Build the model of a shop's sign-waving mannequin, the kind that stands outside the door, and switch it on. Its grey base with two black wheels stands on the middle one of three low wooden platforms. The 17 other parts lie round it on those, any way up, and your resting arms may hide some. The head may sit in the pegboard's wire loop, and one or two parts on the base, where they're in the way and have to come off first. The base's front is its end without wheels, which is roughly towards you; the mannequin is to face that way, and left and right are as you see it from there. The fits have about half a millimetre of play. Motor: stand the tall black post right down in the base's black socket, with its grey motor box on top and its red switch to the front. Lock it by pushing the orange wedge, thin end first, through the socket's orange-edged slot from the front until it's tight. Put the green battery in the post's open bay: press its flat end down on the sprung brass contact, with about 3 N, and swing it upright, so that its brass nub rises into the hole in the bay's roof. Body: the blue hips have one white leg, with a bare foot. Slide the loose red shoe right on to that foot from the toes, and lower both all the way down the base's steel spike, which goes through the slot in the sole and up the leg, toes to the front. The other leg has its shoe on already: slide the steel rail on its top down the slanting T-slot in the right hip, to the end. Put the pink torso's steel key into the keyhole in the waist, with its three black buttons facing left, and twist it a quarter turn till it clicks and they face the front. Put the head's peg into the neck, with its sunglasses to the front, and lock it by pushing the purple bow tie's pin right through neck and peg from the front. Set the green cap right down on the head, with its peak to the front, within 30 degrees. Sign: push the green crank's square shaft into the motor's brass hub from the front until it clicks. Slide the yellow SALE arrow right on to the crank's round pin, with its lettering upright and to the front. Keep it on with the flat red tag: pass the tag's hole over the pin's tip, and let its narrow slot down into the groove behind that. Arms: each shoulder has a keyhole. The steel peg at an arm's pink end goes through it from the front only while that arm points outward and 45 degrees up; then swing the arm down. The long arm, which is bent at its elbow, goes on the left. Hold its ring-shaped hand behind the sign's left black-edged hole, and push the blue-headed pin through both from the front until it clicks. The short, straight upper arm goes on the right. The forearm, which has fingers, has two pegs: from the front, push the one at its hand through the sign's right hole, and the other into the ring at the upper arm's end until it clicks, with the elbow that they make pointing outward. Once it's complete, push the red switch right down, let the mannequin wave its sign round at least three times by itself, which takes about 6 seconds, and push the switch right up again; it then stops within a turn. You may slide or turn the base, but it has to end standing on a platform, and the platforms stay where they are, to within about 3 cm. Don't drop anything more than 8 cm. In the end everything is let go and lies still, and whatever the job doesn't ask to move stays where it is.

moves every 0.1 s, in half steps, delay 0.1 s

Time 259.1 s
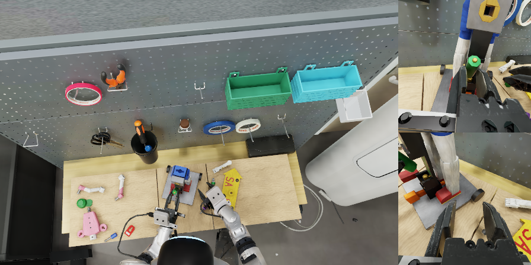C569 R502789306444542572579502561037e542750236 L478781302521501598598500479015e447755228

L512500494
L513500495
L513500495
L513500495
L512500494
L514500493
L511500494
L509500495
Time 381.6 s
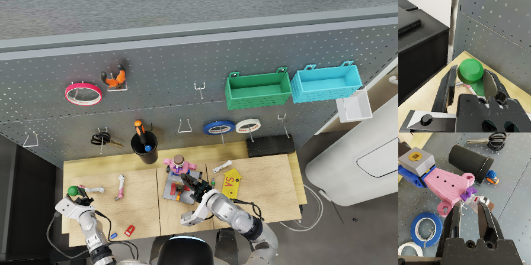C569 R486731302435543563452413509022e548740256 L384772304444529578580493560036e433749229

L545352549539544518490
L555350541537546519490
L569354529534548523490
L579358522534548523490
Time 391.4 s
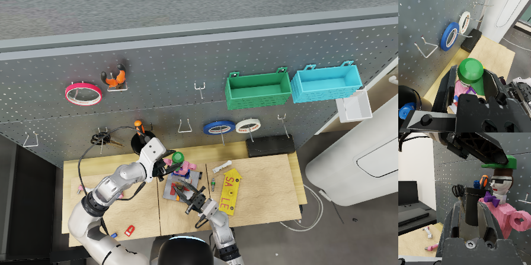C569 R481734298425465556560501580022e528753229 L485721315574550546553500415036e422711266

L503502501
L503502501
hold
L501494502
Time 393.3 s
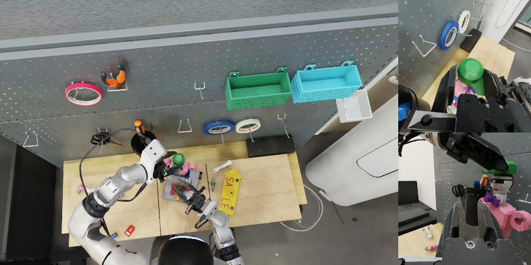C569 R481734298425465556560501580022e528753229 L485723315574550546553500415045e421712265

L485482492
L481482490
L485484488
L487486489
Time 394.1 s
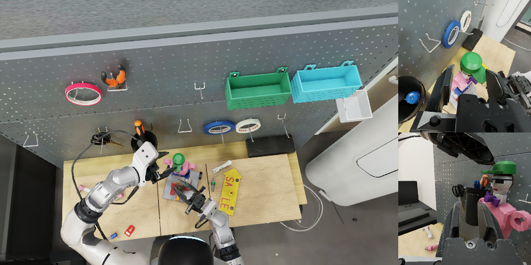C569 R481734298425465556560501580022e528753229 L480719312573549547553502415045e419709261

L496492497
L499494498
L499496498
hold
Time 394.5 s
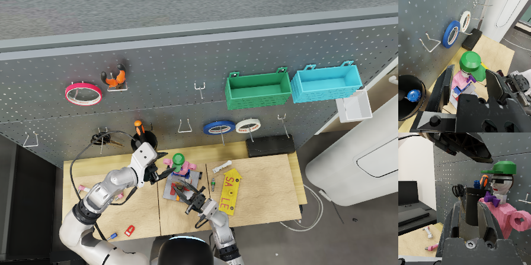C569 R481734298425465556560501580022e528753229 L480719312573549547553502415045e418709260

L500496500
L500494500
L500494500
L500494500
L499494503
L499494503
L499494503
L500494500
L500494500
L501494502
L499494503
L499494503
L500496500
L501494502
L499494503
L499494503
L500496500
L500496500
L499496503
L499494503
L499494503
L501494502
L501494502
L501494502
L500494500
L500494500
L501494502
R504502500498502501500e505500497 L499494503
R513504503489506501500e515500490 L499494503
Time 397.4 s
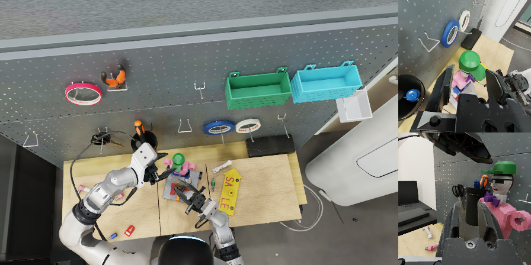C569 R481734298425466557560501580022e529753228 L480719311574549546553501415045e418709260

R522506500479512499500e528498481 L500496500
R527510495468516499500e542496472 L499496503
R526516484462516497500e550492465 L499494503
R522522473457516495500e553488464 L499494503
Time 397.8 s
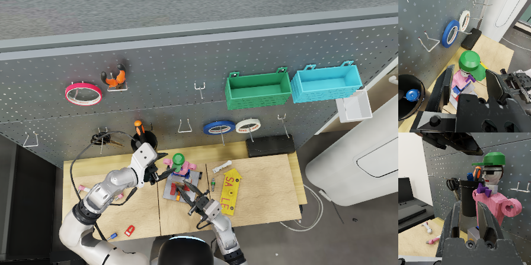C569 R486737297430478568567511573022e535752224 L480719311574549546553501415046e418709260

R516526462455514492500e550484463 L500494500
R510528454459510490500e546482467 L500494500
R506524454465506489500e536484474 L501494502
R503516467476502492500e525488483 L499494503
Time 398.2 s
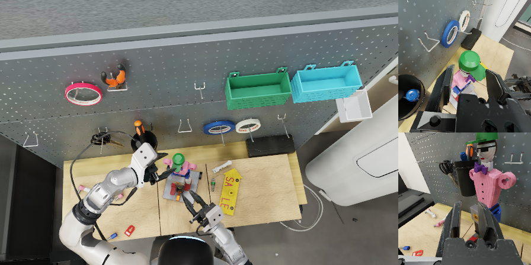C569 R488742290435500576574523564022e543749219 L480719311574549546553501415046e418709260

R502506481487500497500e512494492 L499494503
R502504495 L501494502
R502504499 L499494503
L500496500
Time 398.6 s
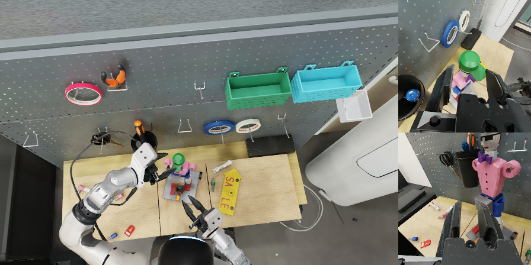C569 R488742288434505575574525563022e545748217 L480719311574549546553501415046e418709260

R503504501 L500496500
R504504500 L501494502
R504504500 L499494503
R503502501 L499494503
L499494503
L499494503
R503502501 L501494502
L500496500
L500496500
L501494502
R505508506498504496500e501500502 L499494503
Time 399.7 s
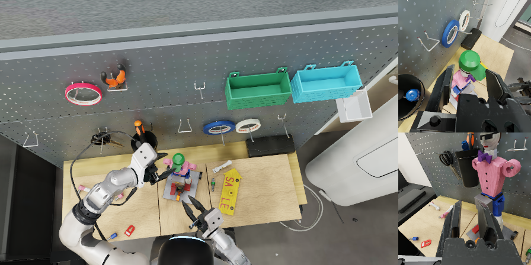C569 R488743288435505575574526562022e545748218 L480719311574550546553501415046e418709260

R513526520490510494500e498504510 L499494503
R524554542480518488500e494508523 L501494502
R539584563468526483500e490510537 L499494503
R554608578459536478500e487512549 L501494502
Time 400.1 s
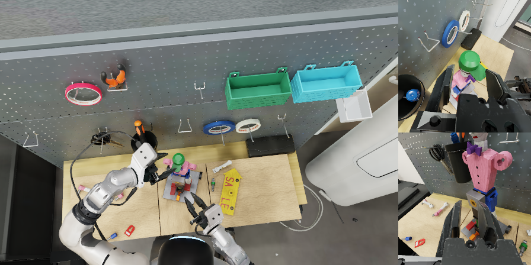C569 R492749294442516580581526553022e544749221 L480719311574549546553501415046e418709260

R570624583450542477500e485510557 L501494502
R581632578442546474500e480508566 L501494502
R586632566436546472500e478504570 L500496500
R584626549432544472500e475498574 L500496500
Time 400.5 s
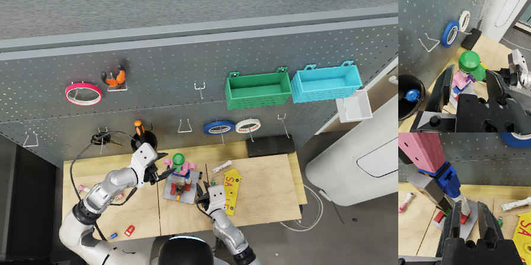C569 R503769308468548582594525522022e541751232 L480719311574549546553501415046e418709260

R575614527431540475500e473494575 L501496502
R560598507430534478500e472488573 L499494503
R542578490432524481500e471484569 L499494503
R523558479435514484500e470480565 L499494503
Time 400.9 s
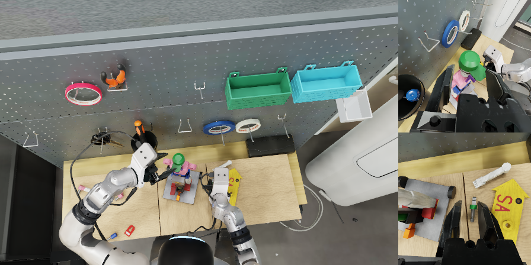C569 R513785312492579561599514495022e536749245 L480719311574549546553501415046e418709260

R509540470442506487500e471478558 L501494502
R498524470450500490500e474476550 L501494502
R492512472460496492500e478478541 L501494502
R489504479470494495500e483482532 L501494502
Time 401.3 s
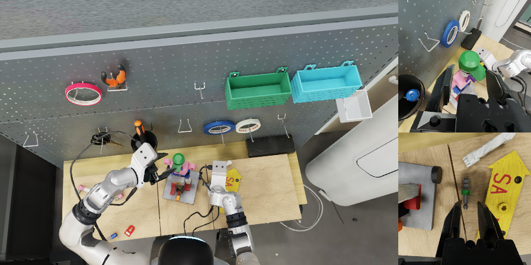C569 R514790307500594534599504490022e532746253 L480719311574549546553501415046e418709260

R491500487481494498500e490488521 L501494502
R493498495491496500500e495492512 L501496502
R495496503
R497494506
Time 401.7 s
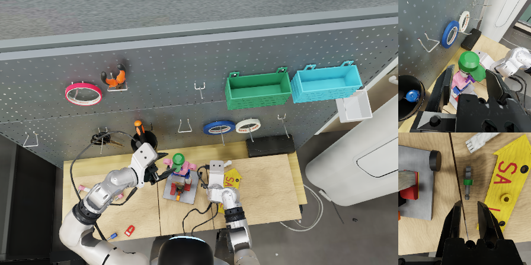C569 R513791305500597525600502492022e530745256 L480718311574549546552502415046e418709260

R495494507
R495494507
R495494507
R495494507
R495494507
R495494507
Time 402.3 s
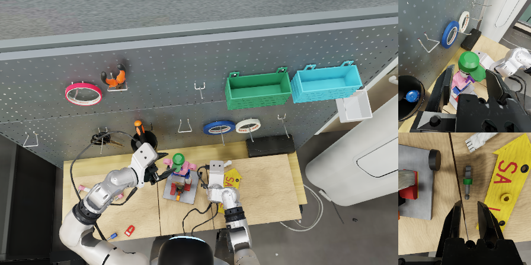C569 R513791305500597525600502492022e530744256 L480718311574549546552502415046e418709261

R497494506
R497496504
hold
hold
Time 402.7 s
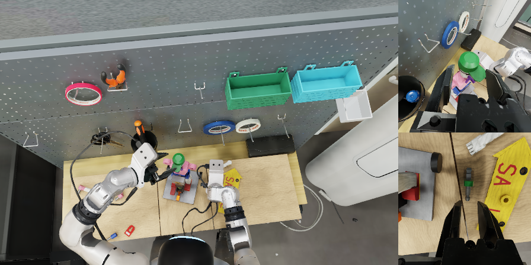C569 R513791305500597526600502492022e530744257 L480718311574549546552502415046e418709261

hold
R497524508
R498548514
R506558517501502497500
R512552514
R511530508
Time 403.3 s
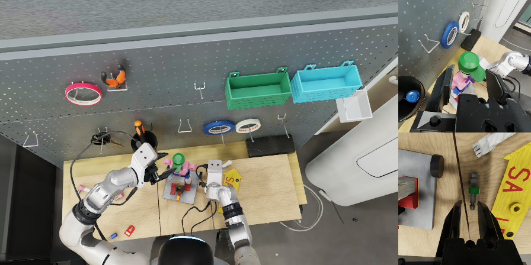C569 R511798307498597525600504492022e530742259 L480718311574549546552502415046e418709261

R512514505
R506504503
R506502503
R506500503501500497479
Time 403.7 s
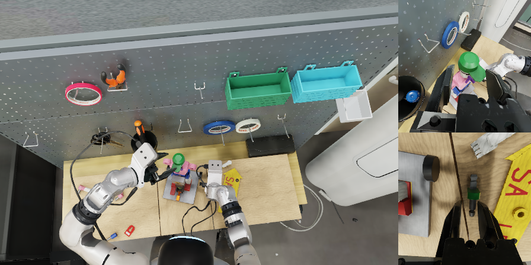C569 R512800308499597525600504491022e530742260 L480718311574549546552502415046e418709261

R506498503501500497479
R506498503501500497491
R505498502501500497493
R504498503502500499492
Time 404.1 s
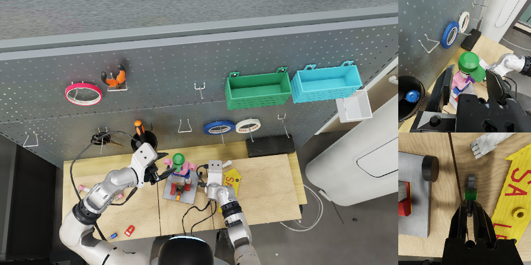C569 R512800308499597525600503492009e530742260 L480718311574549546552502415046e418709261

R505498504502500499493
R506486503
R505474502
R505450502
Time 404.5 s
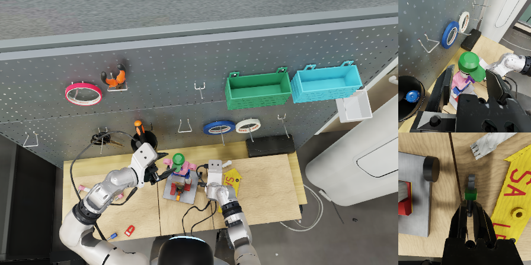C569 R512798308499597526600503492009e530742260 L480718311574549546552502415046e418709261

R503436501
R500452500
R500476500
R502494499
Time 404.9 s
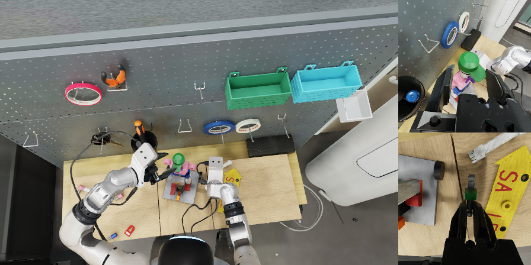C569 R512790308499597526600503492009e530742259 L480718311574549546552502415046e418709261

hold
hold
hold
hold
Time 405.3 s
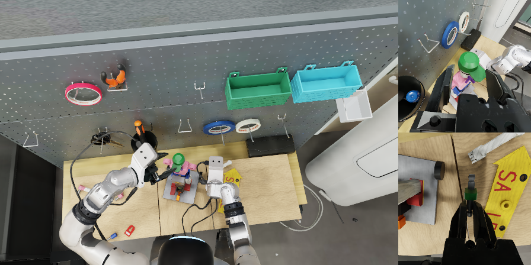C569 R512790308499597526600503492009e530743258 L480718311574549546552502415046e417708257

R486506489503500519492 L484508465500504500500
R471514479503498537492 L468516433499506498500
R451506467510498558492 L471550409498520505500
R440492463513496568492 L492566410502534508500
R432470452516494575492 L503586419505544513500
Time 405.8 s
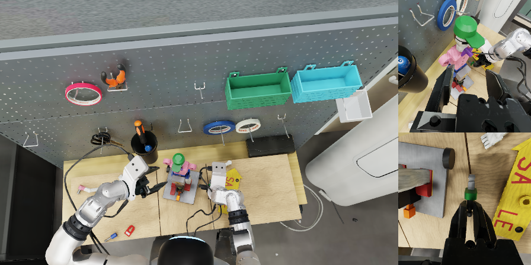C569 R507793301472592528595531492009e534747251 L473732297575556536547494412046e413707246

R430454448517492577492 L500592435510544520500
R428438443515490578492 L496610439507542523500
R426426444515490578492 L489634431498542526500
R428420452512492579492 L488620438494534523500
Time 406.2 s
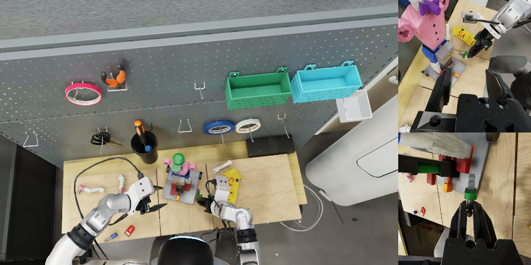C569 R496786291434568532572570499009e538751238 L473750287575562520525500403046e412713241

R430418460507496580492 L489598447492528520500
R438422480505502579492 L492558468493516513500
R444426495500506579493 L497530481497508506500
R454432510500510579492 L497512490
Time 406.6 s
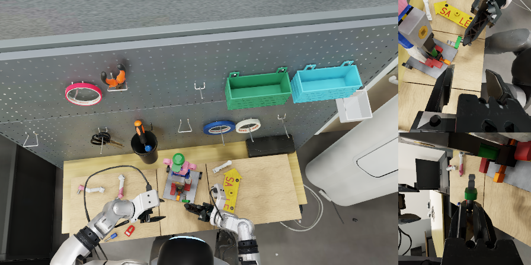C569 R485773287411530535533594503009e537752232 L472761281572569510514500401046e412717241

R464440517497512578492 L498506492
R478452518499512564492 L499506494
R487468514500510547492 L499504494
R496486505499506525492 L499504494
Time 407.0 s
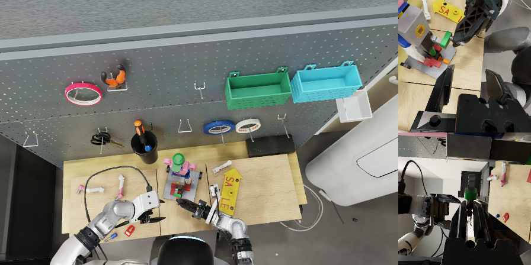C569 R480764291409493541493600501009e534752233 L472761281572569510514500401046e412717241

R498496501501502511492 L499504494
L499504494
R498502496 L499504494
R497504495 L499504494
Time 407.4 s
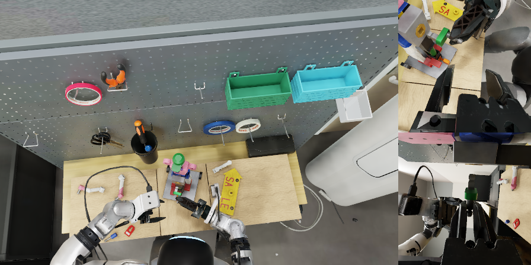C569 R480763291410489543488599502009e533752234 L472761281572569510514500401046e412717241

R498504496 L499504494
R498504496 L499504494
R498504496 L499504494
R498504496 L499504494
R498504496 L500502496
R498502496
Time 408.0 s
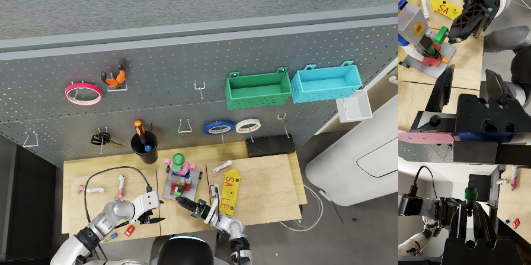C569 R480763291410489542488599502009e533752234 L471762280572569509514499401046e412717240

hold
hold
R502500504499500498493
R503500510
R503498514498500496493
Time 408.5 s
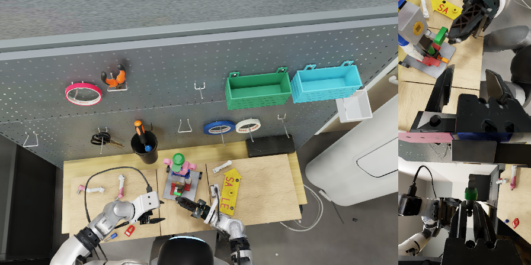C569 R480763291410490542490599502009e533752234 L471762280572569509514499401046e412717240

R505500518
R504498512
R503500505
R504498503
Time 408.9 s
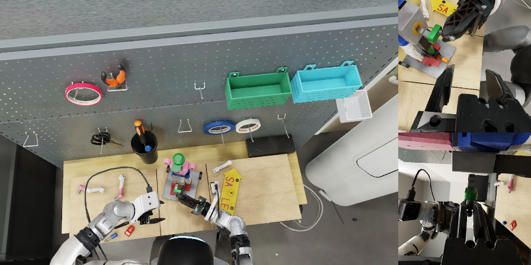C569 R480763293410491542491600502009e533752236 L471762280572569509514499401046e412717240

hold
hold
hold
hold
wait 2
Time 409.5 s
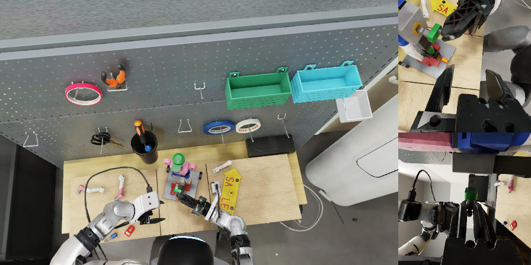C569 R480763294410491543491600501009e534752236 L471762280572569509514499401046e412717240

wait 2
R501500502
R501500506497500499493
R503500510
R503500510
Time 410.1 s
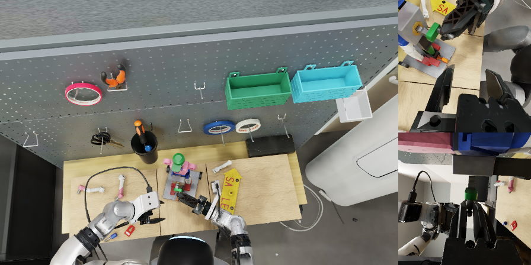C569 R481763295410492543491600501009e534752236 L471762280572569509514499401046e412717240

R501500506
hold
hold
hold
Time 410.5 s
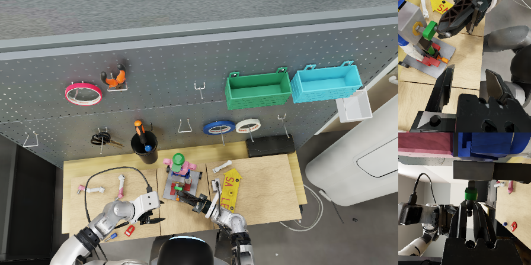C569 R481763295410492543491600500009e534752238 L471762280572569509514499401046e412717240

R501502506
R504502512
R505502513
R505502513
R504502516
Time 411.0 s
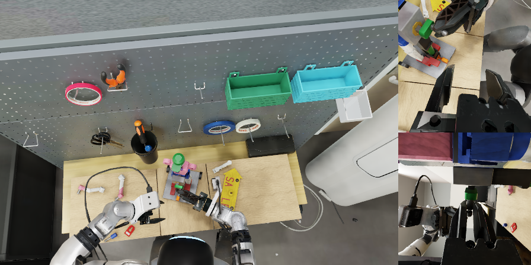C569 R481763297410491542491600500009e534751240 L471762280572569509514499401046e412717240

R504502516501502497493
R505504513
R504504507
hold
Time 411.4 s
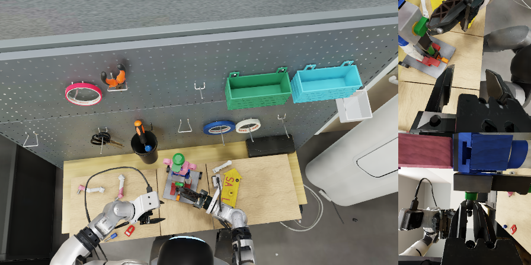C569 R481763299410491543490600500009e534751241 L471762280572569509514499401046e412717240

hold
hold
R501502502502500499514
R500502500500500500513
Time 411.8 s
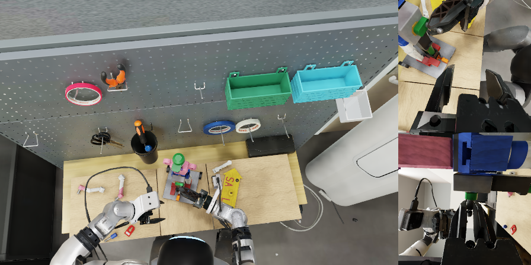C569 R481763299410492543491600500010e534751241 L471762280572569509514499401046e412717240

R511500494498500501511
R519500488
R516498487
R512494489
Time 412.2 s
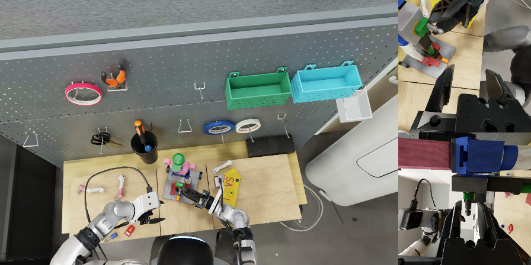C569 R484764299410493543492600500021e535751241 L471762280572569509514499401046e412717240

R513494491
R515496490
R517498489
R515496490
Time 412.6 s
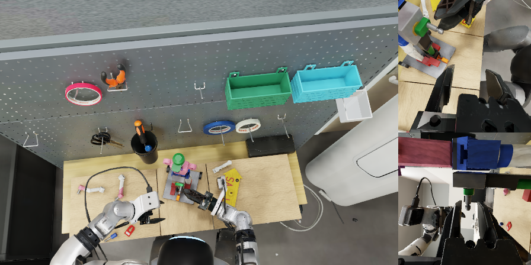C569 R486764297410493543492600500021e537751239 L471762280572569509514499401046e412717240

R517496489
R510494493
R506494495
R501494497
